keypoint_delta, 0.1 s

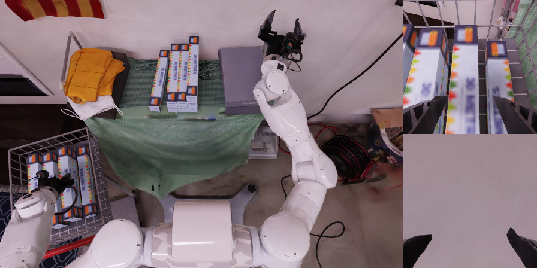R 272 644 671, 25 -16 95, 94 29 -20, 88. L -565 1025 228, -18 78 60, 96 0 28, 57. Camera 1024, 0 93 38, 100 0 0

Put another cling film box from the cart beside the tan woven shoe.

L495509497499500497507501501
